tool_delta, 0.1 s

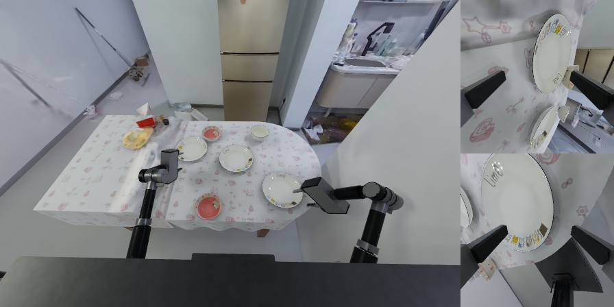R 326 698 294, -31 90 31, 71 44 -55, 82. L -281 700 512, 14 68 72, 12 -74 67, 82. Base. Camera 775, -1 78 63, 100 1 0

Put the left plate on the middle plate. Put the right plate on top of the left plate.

R477494508518505509500 B500500500
